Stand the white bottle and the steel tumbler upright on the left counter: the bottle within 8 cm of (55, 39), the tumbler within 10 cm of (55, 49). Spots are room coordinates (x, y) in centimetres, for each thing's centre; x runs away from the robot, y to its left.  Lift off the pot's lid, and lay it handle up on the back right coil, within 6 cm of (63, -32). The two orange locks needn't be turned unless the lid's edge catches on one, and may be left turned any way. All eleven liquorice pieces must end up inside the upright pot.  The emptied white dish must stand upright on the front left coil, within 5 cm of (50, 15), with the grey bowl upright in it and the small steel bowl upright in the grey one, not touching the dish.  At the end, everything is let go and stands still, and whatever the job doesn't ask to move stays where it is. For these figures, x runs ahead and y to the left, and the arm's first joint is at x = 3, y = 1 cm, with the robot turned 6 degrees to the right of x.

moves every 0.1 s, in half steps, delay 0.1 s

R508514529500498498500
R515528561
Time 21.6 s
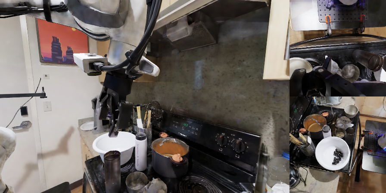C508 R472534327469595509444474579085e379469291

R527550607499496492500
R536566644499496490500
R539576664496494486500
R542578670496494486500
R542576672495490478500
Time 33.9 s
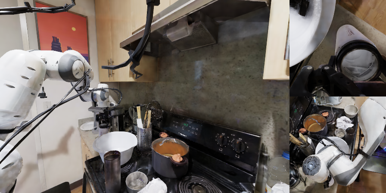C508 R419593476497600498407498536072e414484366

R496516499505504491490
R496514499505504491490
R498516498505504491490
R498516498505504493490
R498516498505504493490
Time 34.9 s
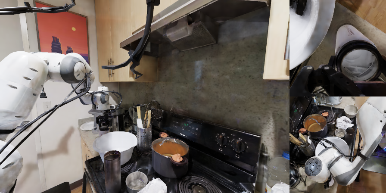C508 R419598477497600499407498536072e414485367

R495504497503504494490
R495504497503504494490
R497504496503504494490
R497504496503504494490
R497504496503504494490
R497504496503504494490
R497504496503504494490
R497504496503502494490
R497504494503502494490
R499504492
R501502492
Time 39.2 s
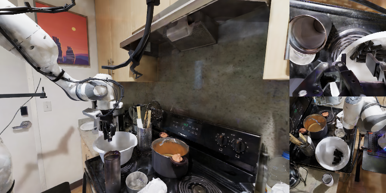C508 R451579399501600499427501568038e393464307

R523484418
R510486456
R504490483498494500500
R503492495496494501500
R506492497496494501500
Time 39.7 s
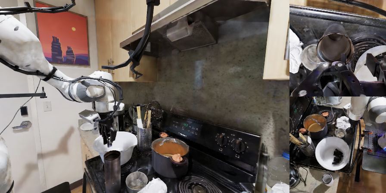C508 R454578386501600502428499569038e386466297

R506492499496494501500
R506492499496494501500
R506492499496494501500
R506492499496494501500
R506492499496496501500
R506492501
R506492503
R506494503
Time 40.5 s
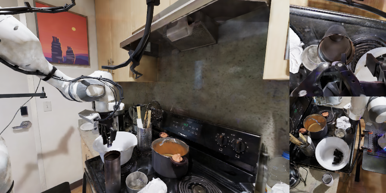C508 R454577385501600501427500568038e386466297

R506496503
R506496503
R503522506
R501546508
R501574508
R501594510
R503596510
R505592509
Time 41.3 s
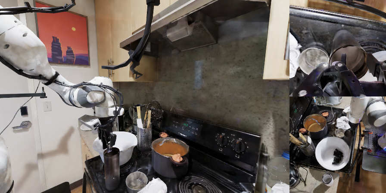C508 R454585386500600501426500567038e388465300

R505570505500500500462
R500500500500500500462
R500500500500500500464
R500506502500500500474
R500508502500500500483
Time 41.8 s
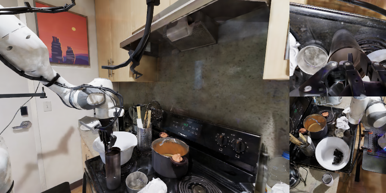C508 R454585387501600502426500567013e389465301

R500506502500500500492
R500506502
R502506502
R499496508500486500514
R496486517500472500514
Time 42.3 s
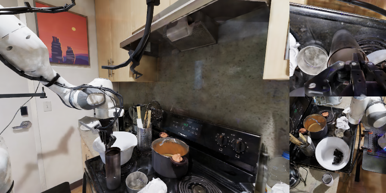C508 R454585387501600502425500567001e389465301

R493476523498454500529
R492466529498444502521
R490460532498444502522
R492456531498448502516
R495468523498466502508
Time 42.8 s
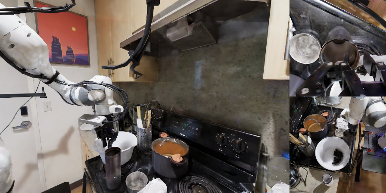C508 R452581390501600501409500543032e390465300

R498480514498480502500
R501490508500492502500
R501496504
R501496504
R501496506
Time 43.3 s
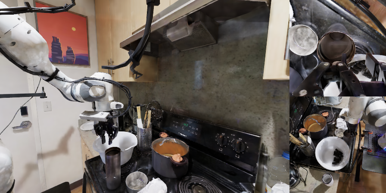C508 R452578392501600501405500533036e390465299

R501496506
R501496506
R501496506
R501496506
R501496504
R501498504
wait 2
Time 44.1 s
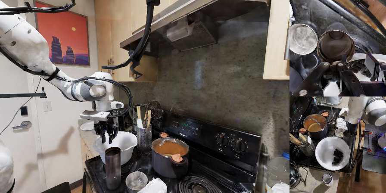C508 R452578392500600501405500532036e391465299

hold
R500524500
R498548498
R498572498
R500590500
R500592502
R500588502
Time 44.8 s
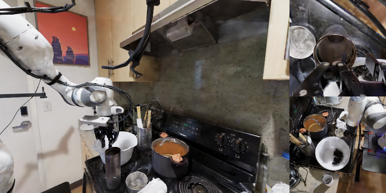C508 R451586392499600500405499532036e393464303

R503562504502500498464
R503540504502500498464
R503520504502500498466
R503510504504500497475
R503508504504500497484
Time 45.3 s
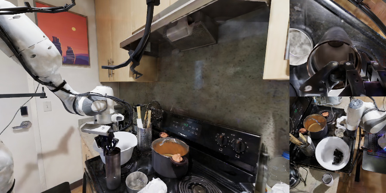C508 R451594392499600499405499531016e397463309

R503508504504500497492
R503508504504500497493
R503508504504500497493
R503508504
R500508502
